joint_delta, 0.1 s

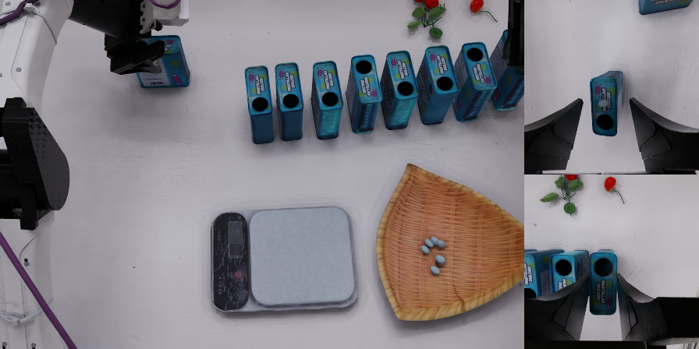R joints -3 117 95 -27 -7 -7, 520 -310 114, 64 10 -76, 14 -99 -1, 35. L joints -1 144 138 -72 39 86, 529 223 99, 17 -62 -76, -98 -5 -18, 69. Camera 1 13 855, 39 5 -92, 4 -100 -4

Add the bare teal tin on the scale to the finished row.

R501494479520504503490 L500500500500500500499
